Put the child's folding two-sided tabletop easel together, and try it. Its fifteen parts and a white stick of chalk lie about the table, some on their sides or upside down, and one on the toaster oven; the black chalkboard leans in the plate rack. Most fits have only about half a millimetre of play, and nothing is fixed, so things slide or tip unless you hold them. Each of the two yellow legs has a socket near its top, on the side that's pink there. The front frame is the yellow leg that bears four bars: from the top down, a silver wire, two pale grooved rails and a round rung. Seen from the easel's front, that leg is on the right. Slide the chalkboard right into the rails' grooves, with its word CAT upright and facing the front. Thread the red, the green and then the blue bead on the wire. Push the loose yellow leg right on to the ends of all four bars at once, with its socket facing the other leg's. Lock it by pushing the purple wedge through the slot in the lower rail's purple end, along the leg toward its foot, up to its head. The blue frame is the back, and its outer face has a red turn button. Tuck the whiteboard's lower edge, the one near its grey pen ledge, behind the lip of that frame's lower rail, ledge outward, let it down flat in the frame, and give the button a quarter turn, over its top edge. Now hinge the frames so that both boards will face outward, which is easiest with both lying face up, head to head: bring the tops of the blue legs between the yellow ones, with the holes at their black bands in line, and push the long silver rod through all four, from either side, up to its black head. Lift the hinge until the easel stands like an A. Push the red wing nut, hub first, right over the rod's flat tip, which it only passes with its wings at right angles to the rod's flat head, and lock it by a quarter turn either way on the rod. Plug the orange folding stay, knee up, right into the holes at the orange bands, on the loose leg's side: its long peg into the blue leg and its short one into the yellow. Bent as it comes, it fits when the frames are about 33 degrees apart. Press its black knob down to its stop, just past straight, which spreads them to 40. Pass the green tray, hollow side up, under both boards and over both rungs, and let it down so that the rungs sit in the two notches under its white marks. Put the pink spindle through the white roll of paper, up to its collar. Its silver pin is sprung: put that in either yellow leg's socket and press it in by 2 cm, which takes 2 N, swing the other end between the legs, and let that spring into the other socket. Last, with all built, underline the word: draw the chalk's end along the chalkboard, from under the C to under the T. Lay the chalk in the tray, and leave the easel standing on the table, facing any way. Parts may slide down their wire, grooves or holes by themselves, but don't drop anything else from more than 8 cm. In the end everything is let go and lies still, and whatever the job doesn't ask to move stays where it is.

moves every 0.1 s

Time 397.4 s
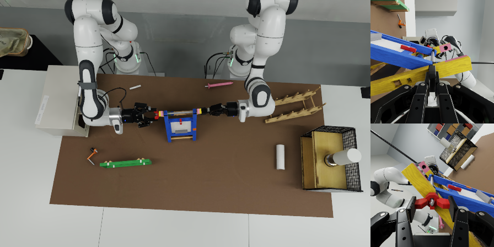C575 R465794343600499505504581442056e396727439 L519795347400500493500400500010e591724449

R504500502471499498490 L494501500
R504500502471499498490 L494501500
R503500502471500498490 L495501500
R503501502472500498490 L495501500
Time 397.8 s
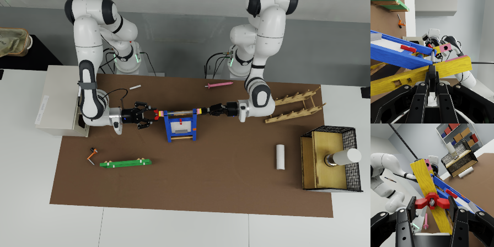C575 R465794343600499506505561421056e396727439 L519795347400500493500400500010e591724449

R502501502472500498490 L496501500
R502501502471499499490 L496501500
R501501502471499499490 L497501500
R501501502471499499490 L498501500
